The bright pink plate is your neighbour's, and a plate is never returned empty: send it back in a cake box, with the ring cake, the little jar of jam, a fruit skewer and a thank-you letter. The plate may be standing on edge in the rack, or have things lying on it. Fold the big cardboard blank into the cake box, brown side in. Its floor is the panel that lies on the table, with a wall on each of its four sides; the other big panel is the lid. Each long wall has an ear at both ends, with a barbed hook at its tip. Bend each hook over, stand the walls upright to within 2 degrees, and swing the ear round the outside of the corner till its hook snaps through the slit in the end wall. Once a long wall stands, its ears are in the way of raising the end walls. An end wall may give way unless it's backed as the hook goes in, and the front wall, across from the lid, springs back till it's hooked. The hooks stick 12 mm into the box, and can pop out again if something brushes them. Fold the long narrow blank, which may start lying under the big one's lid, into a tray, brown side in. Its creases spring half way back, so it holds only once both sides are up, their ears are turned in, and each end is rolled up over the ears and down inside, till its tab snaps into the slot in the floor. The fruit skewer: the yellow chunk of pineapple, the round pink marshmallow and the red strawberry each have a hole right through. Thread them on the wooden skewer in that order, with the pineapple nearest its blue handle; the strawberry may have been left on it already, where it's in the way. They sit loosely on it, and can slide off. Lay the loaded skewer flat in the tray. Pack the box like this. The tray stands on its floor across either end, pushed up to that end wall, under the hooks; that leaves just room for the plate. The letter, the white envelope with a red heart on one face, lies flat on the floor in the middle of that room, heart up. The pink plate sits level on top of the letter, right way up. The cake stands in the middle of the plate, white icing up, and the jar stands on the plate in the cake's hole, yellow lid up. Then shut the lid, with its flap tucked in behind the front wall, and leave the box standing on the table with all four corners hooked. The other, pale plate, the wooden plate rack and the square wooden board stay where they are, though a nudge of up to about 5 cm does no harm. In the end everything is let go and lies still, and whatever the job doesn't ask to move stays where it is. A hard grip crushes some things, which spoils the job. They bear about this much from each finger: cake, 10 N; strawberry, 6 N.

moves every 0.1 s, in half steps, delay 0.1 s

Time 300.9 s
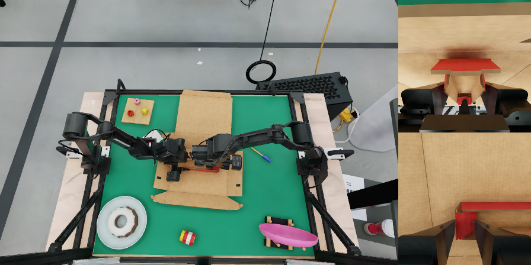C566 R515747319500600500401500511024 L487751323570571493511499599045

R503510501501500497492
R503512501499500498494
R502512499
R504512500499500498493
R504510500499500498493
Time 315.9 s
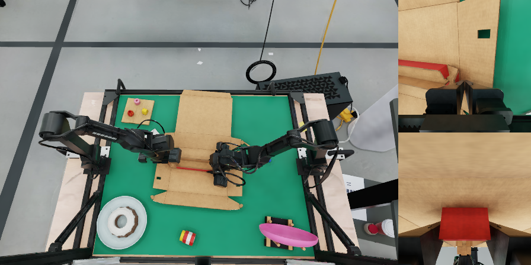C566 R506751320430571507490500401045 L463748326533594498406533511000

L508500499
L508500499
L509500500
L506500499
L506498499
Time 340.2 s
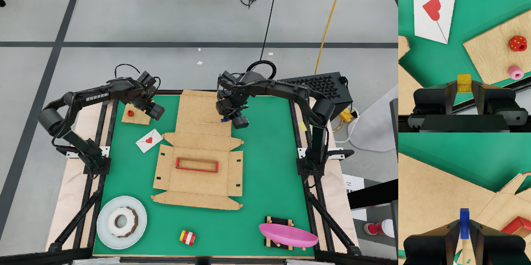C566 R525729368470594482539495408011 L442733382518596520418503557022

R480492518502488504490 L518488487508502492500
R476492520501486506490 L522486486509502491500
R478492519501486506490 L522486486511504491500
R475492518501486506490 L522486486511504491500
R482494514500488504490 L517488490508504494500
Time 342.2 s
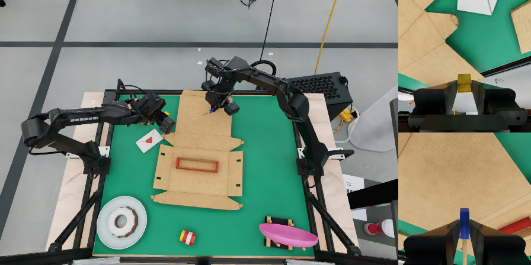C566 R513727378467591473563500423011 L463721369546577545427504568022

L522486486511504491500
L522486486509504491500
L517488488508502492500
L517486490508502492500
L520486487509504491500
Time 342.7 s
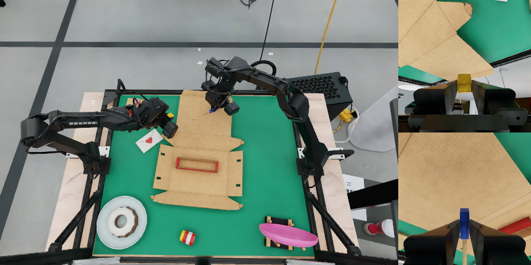C566 R513727378467591473563500423011 L468718366553569549429504570022

L522484486509504491500
L520486487509504491500
L520486487512502492500
L517490488508502494500
L517490488508502494500
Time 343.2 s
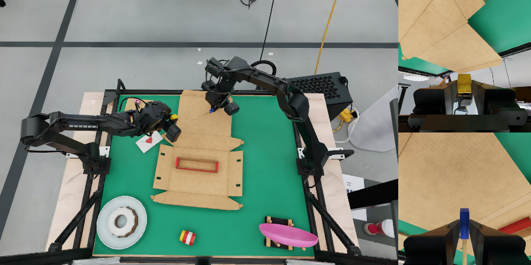C566 R513727378467591473563500423011 L473714362559561553432503573022

L519488489509504491500
L522488486511504491500
L521488488510504493500
L519490489508502494500
L517490490508502494500
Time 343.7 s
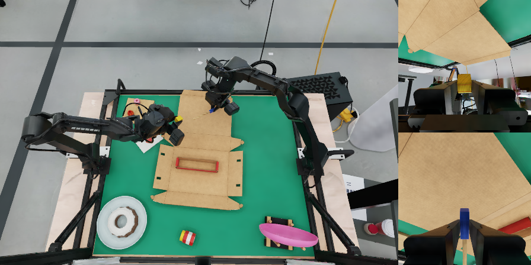C566 R513727378467591473563500423011 L478711360564553555434502575022

L510494493505502496500
L509496496505502496500
L512496497505502496500
L515496495506502495500
L514496496505502498500
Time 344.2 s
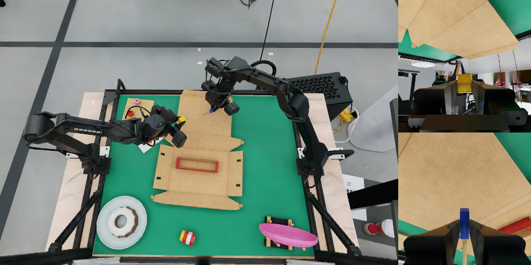C566 R513727378467591473563500423011 L482710358568547556436501577022

L512498497505502498500
L512496497505502496500
L512496497
L508496499504500498500
L506498499504500498500
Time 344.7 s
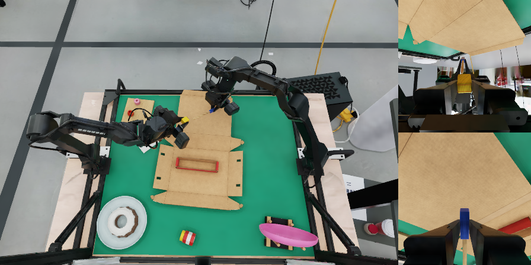C566 R513727378467591473563500423011 L484709357570544557437500577022

L507500501
L506502504
L507504506
L507502506
L507502506
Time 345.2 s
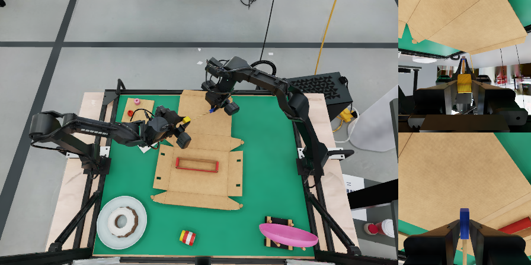C566 R513727378467591473563500423011 L486709358570543557437500577022

L507502506
L506504504
L506504504
L504502505
L503502503
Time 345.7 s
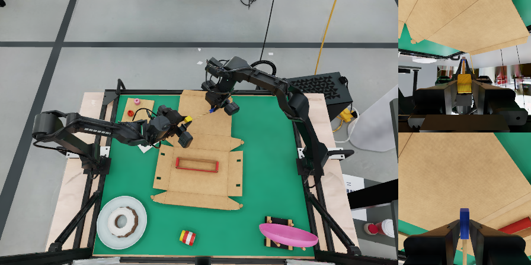C566 R513727378467591473563500423011 L487710359570543557437500577022

hold
hold
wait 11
L499504498
L497506499
L496508502
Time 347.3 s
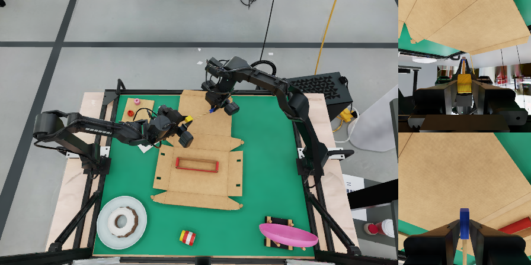C566 R513727378467591473563500423011 L488711359570543557437500577022

L501506502
L504504505
L505504506
L505504506
L506504504
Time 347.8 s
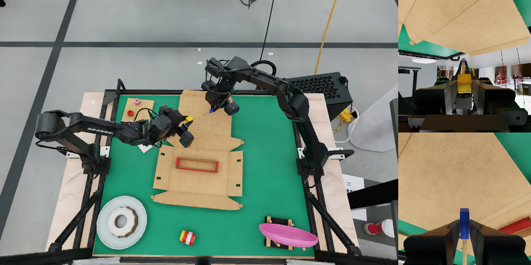C566 R513727378467591473563500423011 L488712360570543557437500577022

L506502504
R502500499500500500504 L507502506
R500498500498500501490 L507504506
L500500500
R497498497500500500504 L500500500
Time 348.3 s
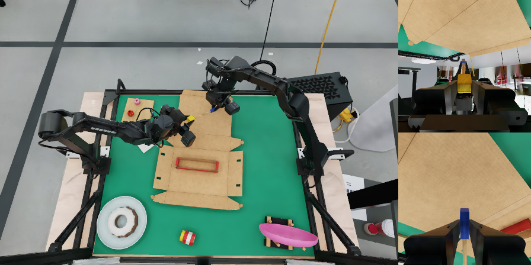C566 R514727379468591473563499422011 L490713361570543558437500577022

R497498497
R498500501500500500490 L500500500
L497498499
R497498499499500503504
hold
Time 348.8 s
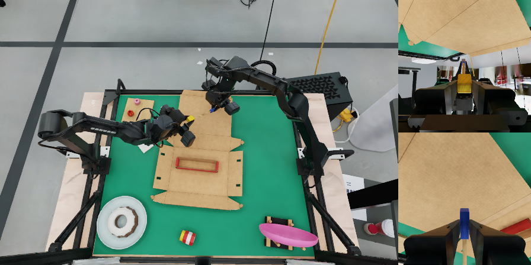C566 R513727378468591473563499422011 L489713361570543557437499577022

R499500498500500500490 L497498499
L494496496
R500498500500500500504 L492496497
L494496496
R503500501500500500490 L494498496
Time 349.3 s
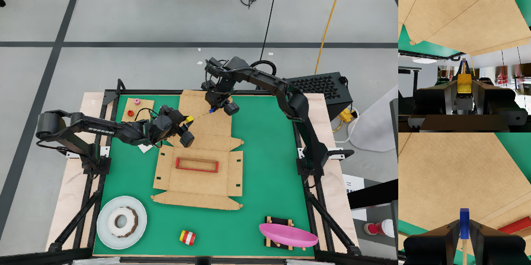C566 R512727378467591473563500422011 L488712360570543557437499578022

L497494499
L498492501
L500494500
L503498501
L504500505
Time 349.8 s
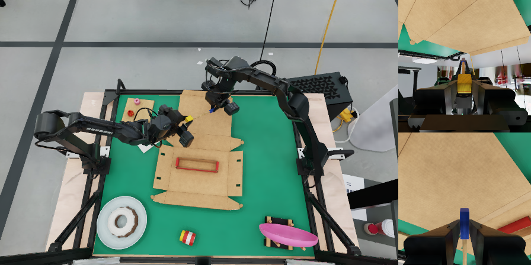C566 R513727378467591473563500422011 L488711360570543557437499578022

L505502506
L507502506
L505504502
L506502504
R500500500500500500504 L506502504
